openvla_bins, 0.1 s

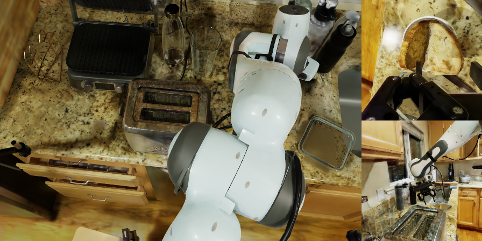R 300 -38 1036, 8 67 74, -18 -72 67, 67. Camera 1056, 0 -41 -91

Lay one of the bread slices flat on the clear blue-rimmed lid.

128 128 128 128 128 128 193
